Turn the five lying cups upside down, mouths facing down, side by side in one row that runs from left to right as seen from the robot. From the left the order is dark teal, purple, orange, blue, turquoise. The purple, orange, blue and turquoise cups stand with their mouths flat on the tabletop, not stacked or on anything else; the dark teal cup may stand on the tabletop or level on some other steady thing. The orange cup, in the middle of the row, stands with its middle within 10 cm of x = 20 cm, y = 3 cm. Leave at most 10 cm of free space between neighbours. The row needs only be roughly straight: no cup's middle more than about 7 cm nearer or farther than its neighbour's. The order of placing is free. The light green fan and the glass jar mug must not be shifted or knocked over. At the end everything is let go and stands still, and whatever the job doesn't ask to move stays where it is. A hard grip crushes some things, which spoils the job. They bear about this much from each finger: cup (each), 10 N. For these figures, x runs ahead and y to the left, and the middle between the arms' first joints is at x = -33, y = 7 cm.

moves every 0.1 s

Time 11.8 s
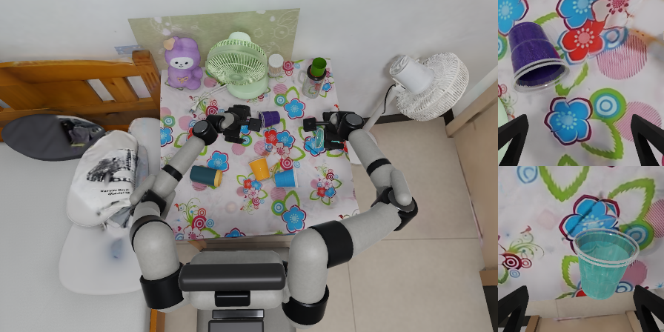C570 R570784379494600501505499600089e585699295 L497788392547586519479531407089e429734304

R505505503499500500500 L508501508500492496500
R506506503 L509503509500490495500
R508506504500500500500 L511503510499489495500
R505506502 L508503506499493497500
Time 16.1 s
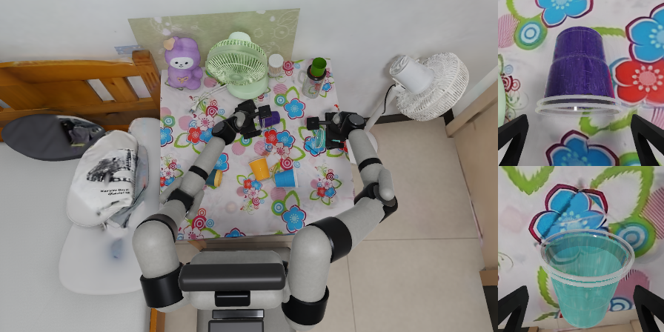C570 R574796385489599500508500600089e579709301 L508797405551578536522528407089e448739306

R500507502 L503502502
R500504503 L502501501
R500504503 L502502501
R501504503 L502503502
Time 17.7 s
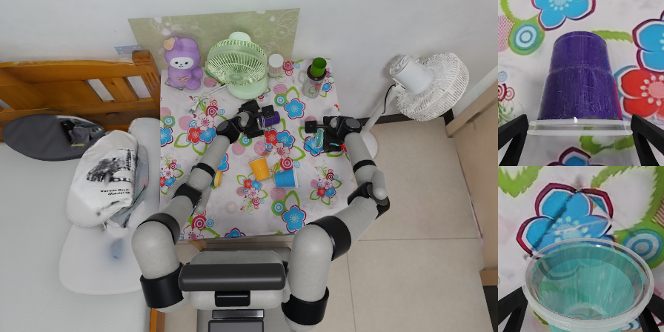C570 R573803385489599501510500600089e576714302 L511801407551578536522529407089e455736309

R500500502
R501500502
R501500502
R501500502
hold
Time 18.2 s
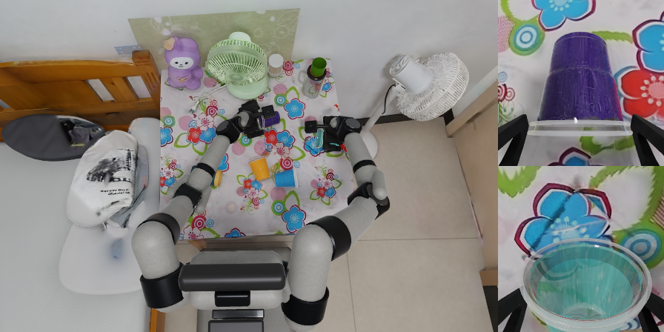C570 R573803386489599501510500600089e576714302 L511801407551578536522529407089e455736309

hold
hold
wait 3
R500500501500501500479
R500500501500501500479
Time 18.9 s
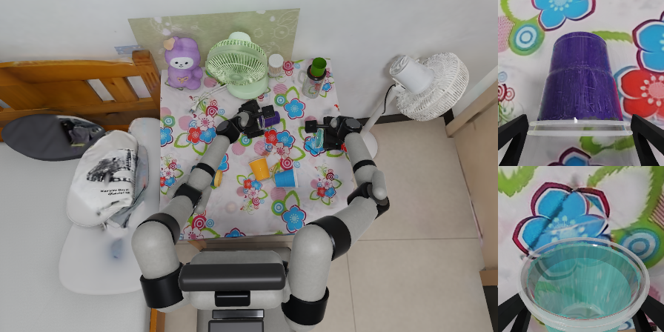C570 R573804386489599502510499599073e576714302 L511801407551578536522529407089e455736309

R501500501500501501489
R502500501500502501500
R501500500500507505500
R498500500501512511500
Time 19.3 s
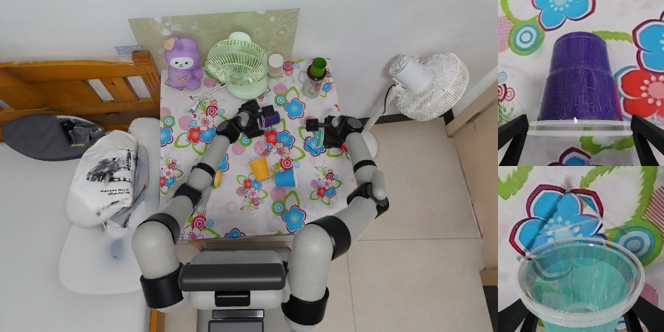C570 R573803387484599503515499599066e576715302 L511801407551578536522529407089e455736309

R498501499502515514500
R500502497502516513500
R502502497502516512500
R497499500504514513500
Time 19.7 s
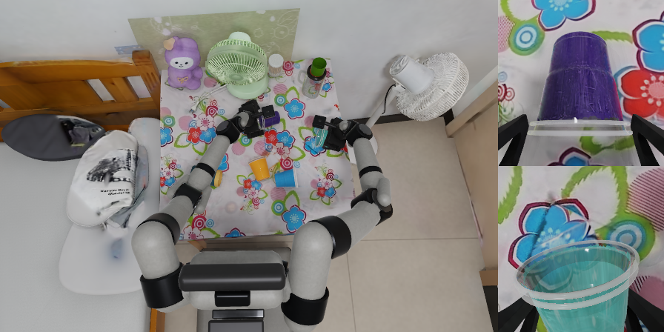C570 R573804387468594512537500593066e579717299 L511801407551578536522529407089e455736309

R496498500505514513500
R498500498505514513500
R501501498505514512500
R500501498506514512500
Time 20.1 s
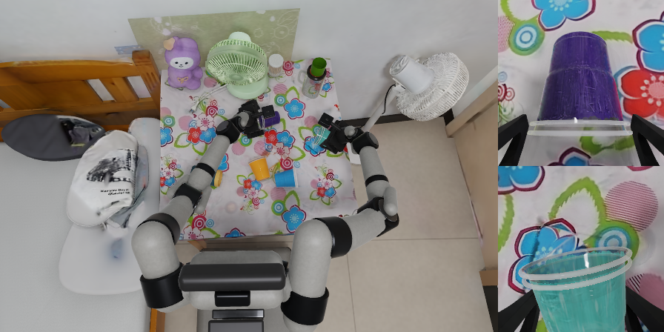C570 R572803387456585528554501584066e583720293 L511801407551578536522529407089e455736309

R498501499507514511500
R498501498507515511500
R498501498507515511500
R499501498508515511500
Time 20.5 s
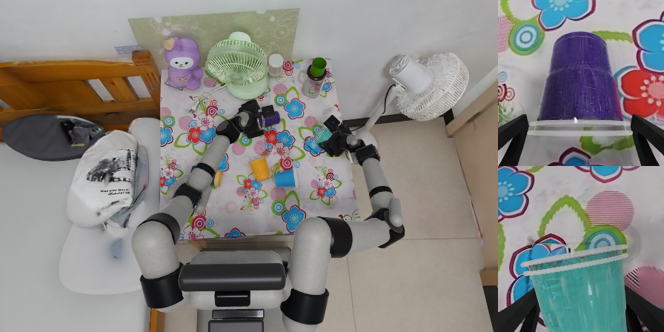C570 R572803388452574547571501571066e587723286 L511801407551578536522529407089e455736309

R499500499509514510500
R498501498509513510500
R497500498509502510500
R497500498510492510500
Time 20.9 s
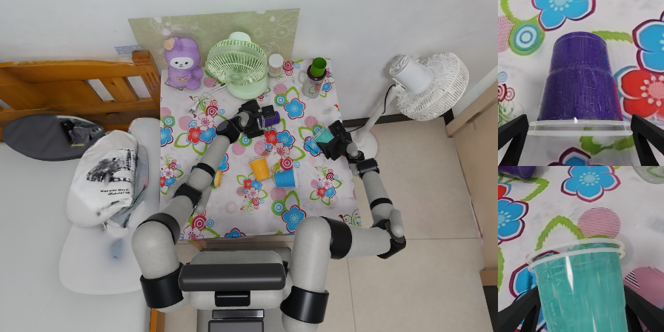C570 R571802388447558562577502564066e588728281 L511801407551578536522529407089e455736309

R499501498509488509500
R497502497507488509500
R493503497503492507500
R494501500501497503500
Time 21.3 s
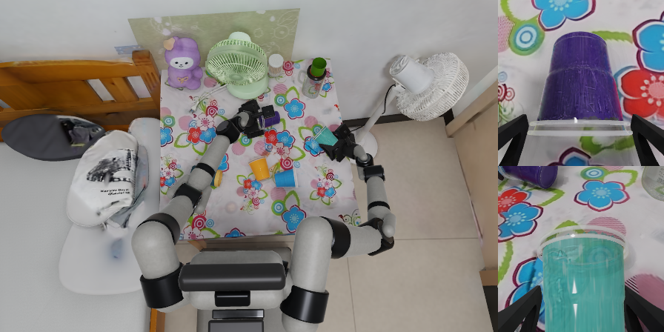C570 R572803388435548559569503573066e584733283 L511801407551578536522529407089e455736309

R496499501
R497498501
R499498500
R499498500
